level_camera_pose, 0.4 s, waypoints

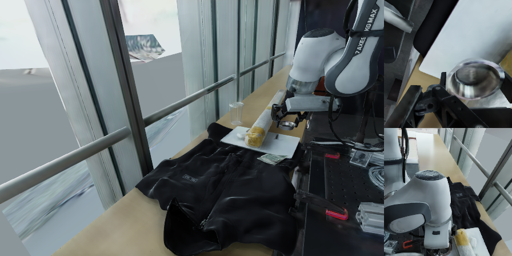R 352 331 677, 0 95 31, -100 -2 9, 69. Camera 404, -3 42 91, 100 8 0
R588583419500595531400498509069

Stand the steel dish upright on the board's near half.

R587597420502595531400500507045
